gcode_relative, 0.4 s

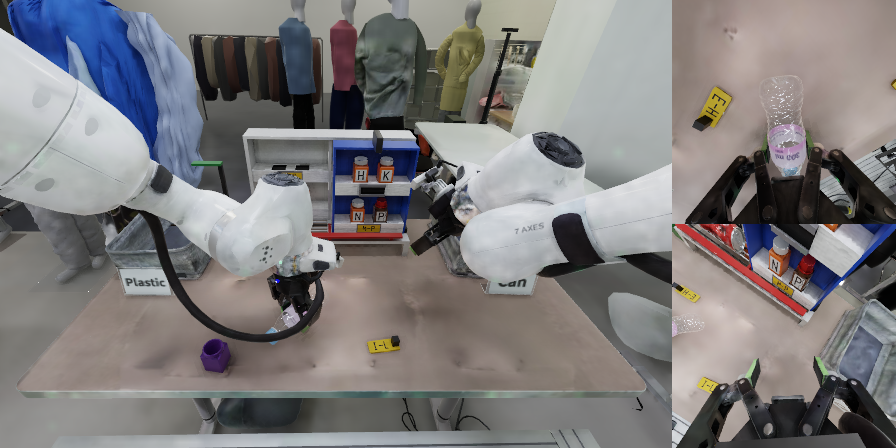R 480 -213 158, 52 19 -83, 59 -78 19, 87. L 369 86 18, 0 0 -100, -66 -75 0, 55. Camera -58 15 561, 83 -3 -55, -2 -100 2

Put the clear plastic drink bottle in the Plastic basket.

T1 G91 G1 X0.0 Y0.0 Z0.0 A0.0 B0.0 C0.0 S85.4
T2 G91 G1 X0.5 Y0.2 Z0.2 A0.0 B0.0 C0.0 S14.1
